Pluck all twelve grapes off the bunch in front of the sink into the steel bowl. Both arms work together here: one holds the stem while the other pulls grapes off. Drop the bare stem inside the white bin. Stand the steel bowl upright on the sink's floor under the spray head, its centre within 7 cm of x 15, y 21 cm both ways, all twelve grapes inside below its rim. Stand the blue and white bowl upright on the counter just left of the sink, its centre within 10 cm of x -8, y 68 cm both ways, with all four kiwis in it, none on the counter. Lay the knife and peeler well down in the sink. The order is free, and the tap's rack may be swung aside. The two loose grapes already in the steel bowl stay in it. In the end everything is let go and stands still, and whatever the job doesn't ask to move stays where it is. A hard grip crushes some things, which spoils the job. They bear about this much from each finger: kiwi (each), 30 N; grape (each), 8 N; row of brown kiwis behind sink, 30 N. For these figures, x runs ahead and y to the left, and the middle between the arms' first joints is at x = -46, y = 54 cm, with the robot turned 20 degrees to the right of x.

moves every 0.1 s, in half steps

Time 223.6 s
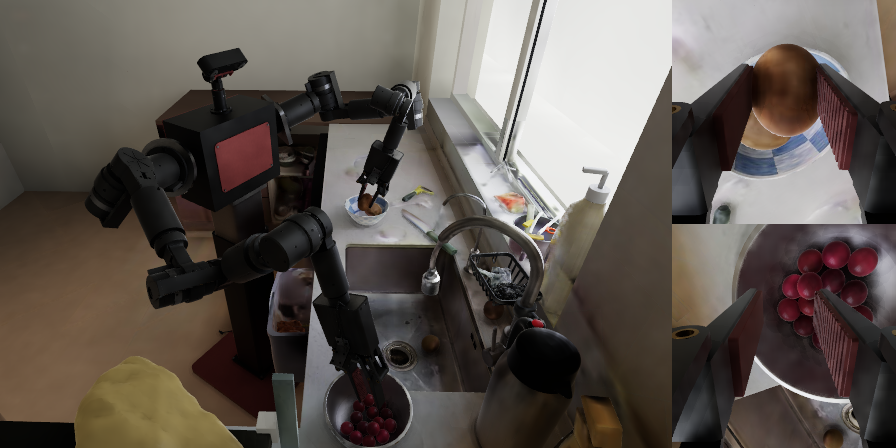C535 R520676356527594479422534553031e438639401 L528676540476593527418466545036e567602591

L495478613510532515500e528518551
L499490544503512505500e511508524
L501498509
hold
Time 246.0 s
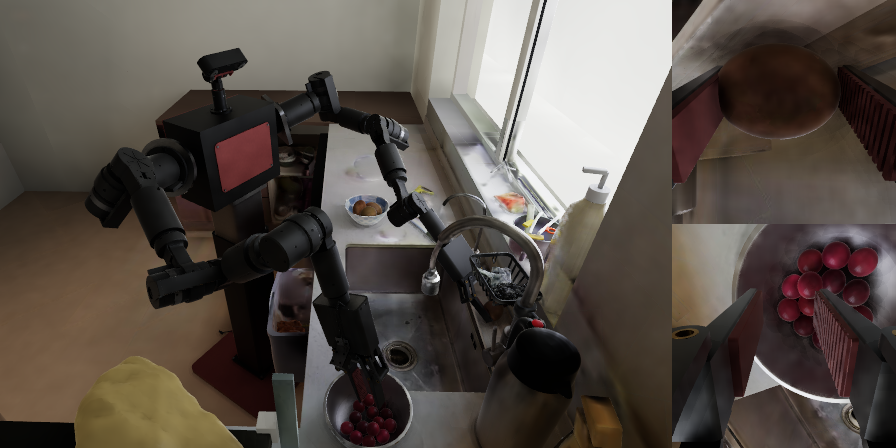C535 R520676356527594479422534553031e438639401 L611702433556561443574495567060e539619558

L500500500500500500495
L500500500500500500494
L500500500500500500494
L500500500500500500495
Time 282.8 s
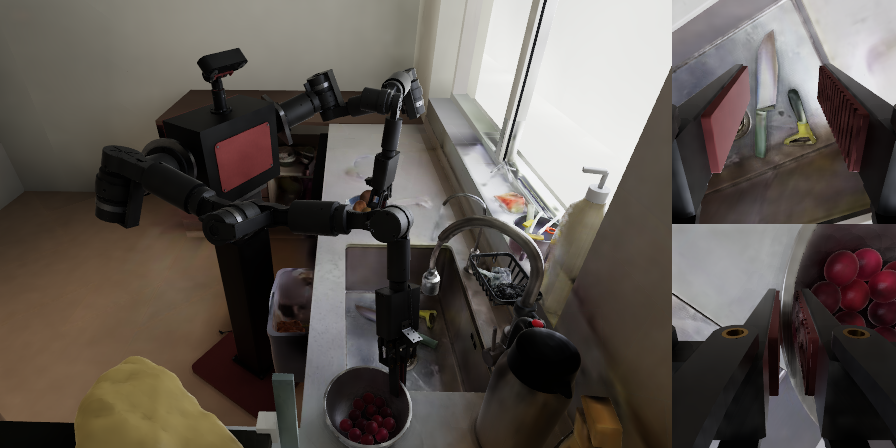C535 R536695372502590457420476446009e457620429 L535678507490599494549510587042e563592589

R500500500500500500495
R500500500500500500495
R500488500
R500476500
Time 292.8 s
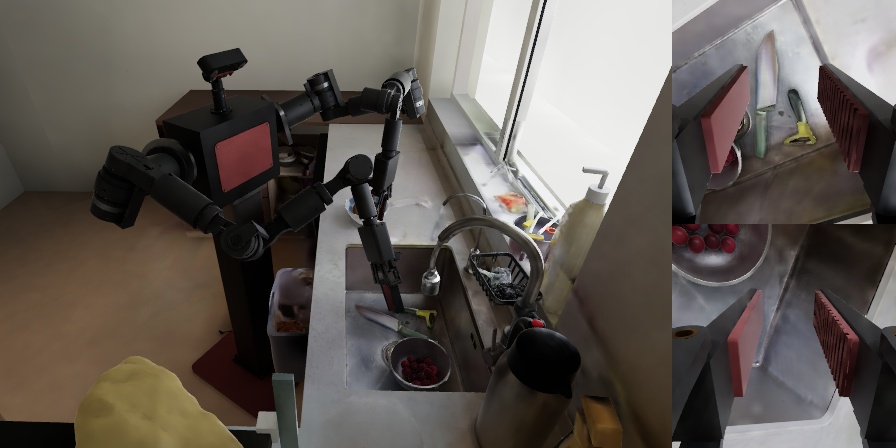C535 R542692428529582450533442425031e452643433 L535678507490599494549510587042e563592589

hold
hold
hold
hold
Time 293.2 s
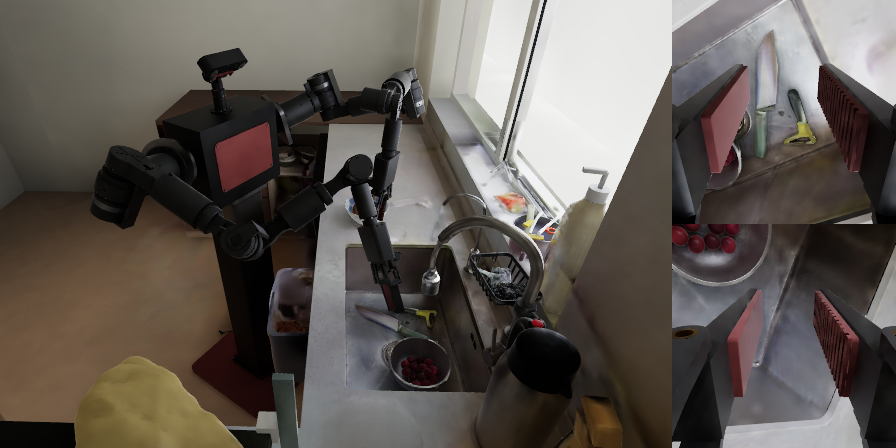C535 R542692428529582450533442425031e452643433 L535678507490599494549510587042e563592589

hold
hold
hold
hold
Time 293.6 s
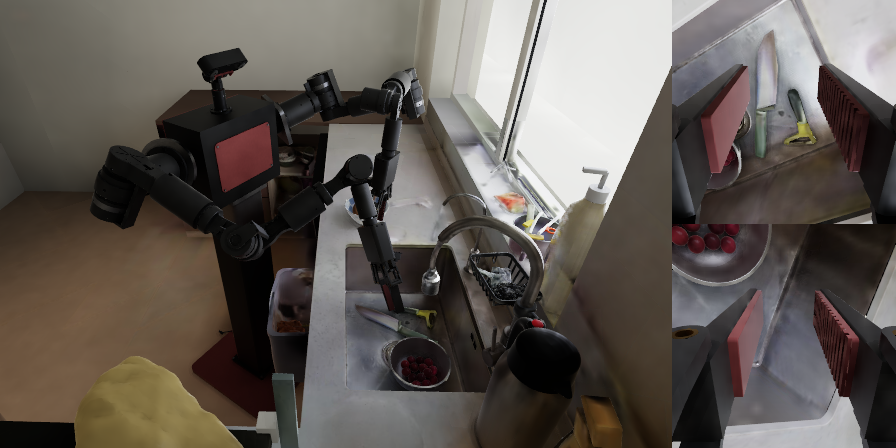C535 R542692428529582450533442425031e452643433 L535678507490599494549510587042e563592589

done
